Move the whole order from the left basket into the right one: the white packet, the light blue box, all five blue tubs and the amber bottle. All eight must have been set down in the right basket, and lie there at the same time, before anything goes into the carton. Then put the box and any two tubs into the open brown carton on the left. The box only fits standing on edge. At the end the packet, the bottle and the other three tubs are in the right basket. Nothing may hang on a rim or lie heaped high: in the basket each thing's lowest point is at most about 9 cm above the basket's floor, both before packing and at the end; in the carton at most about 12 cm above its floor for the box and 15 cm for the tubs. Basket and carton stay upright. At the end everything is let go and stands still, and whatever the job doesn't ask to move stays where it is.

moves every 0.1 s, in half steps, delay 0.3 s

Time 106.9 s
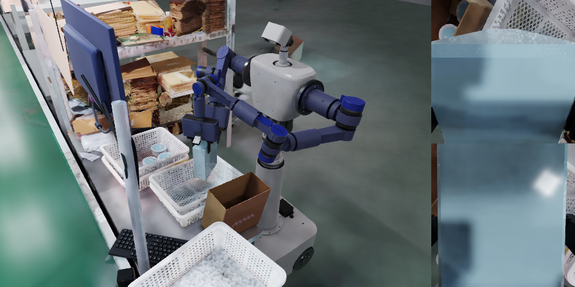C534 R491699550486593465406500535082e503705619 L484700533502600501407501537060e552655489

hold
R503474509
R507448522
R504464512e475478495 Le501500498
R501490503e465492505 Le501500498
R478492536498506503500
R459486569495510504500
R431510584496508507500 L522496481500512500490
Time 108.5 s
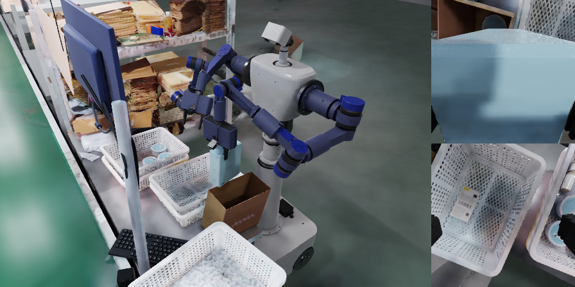C534 R465703587474587459414499552082e457710658 L510696511500600500438500578060e571662466

R430538583495514504500e471516640 L496604492
R429540585495514504500e474506654 L488608499
R426540585494512506500 L487608498
R440534571495510504500 L487610498
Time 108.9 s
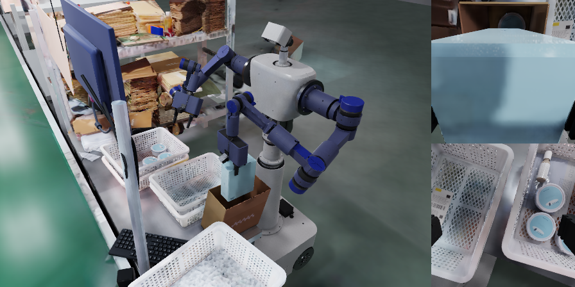C534 R452710602468585458419499559082e451715682 L514711506500600500446500584060e579671459

R452526557496510502500 L488610499
R474514531 L493590500
R494504508e493488522 L494572501
Re491484511 L494550501
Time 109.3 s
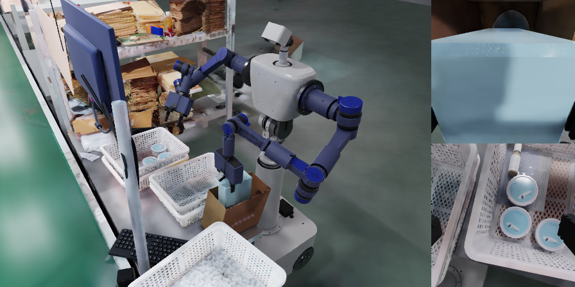C534 R438717618462582457424500565082e449717707 L511737506501600500447501585060e581683460

L497538501
L498518499500500500517
L500506500500500500517
L500500500500500500513
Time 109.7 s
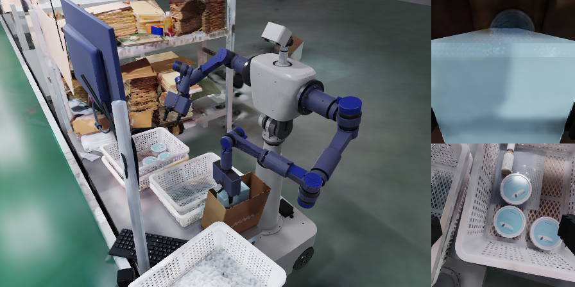C534 R438717618462582456424500565082e449716712 L510747505501600500446501584062e583688461

hold
hold
hold
hold
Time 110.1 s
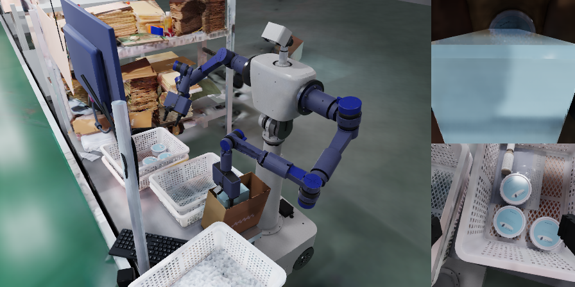C534 R438717618462582456424500565082e449716712 L510747505501600500446501584076e583688461

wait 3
L500478500
L503454499
L518430488496504509500
L533416476491506518500
L554426462486508524500
L571438451483512532500
L575444449482512534505
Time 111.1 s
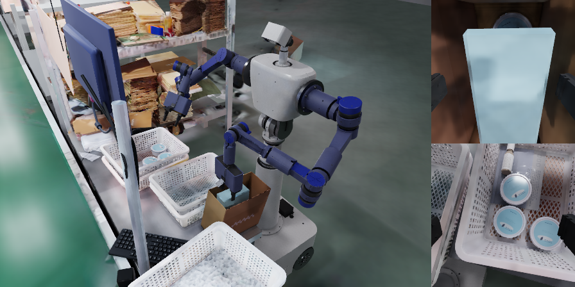C534 R438717618462582456424500565082e449716712 L514734503495600497449500586076e588684457

L576450448483510532505
L561460459486508524500
L544472470491506518500
L522486486496504509500
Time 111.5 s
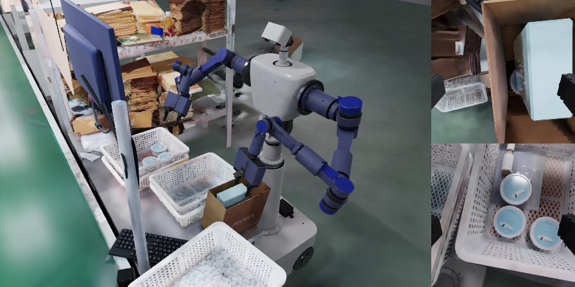C534 R438717618462582456424500565082e449716712 L529720493469594486457500590080e607682447

L506498494
hold
hold
hold
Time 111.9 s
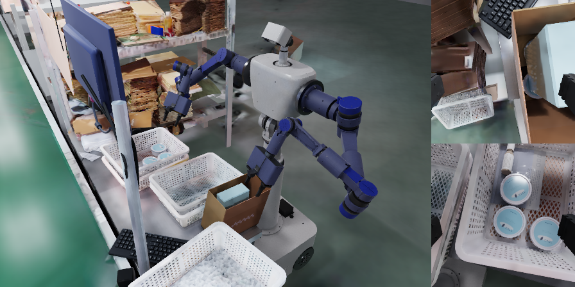C534 R438717618462582456424500565082e449716712 L535716488462591482459500591080e620682444

hold
hold
hold
hold
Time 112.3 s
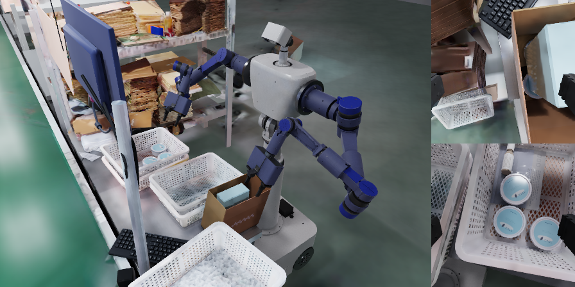C534 R438717618462582456424500565082e449716712 L535716488462591482459500591080e620682444

hold
hold
hold
hold
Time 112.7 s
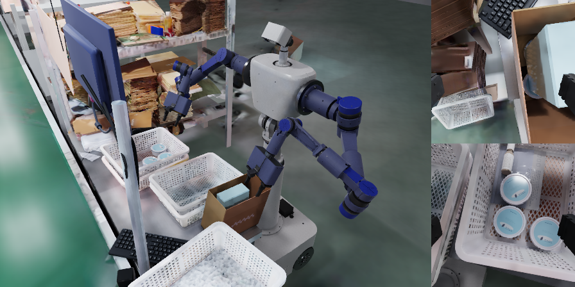C534 R438717618462582456424500565082e449716712 L535716488462591482459500591080e620682444

hold
hold
hold
hold
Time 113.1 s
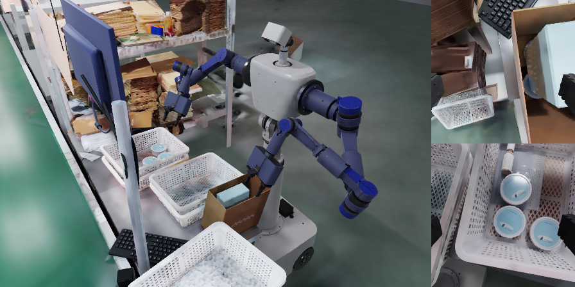C534 R438717618462582456424500565082e449716712 L535716488462591482459500591080e620682444

done
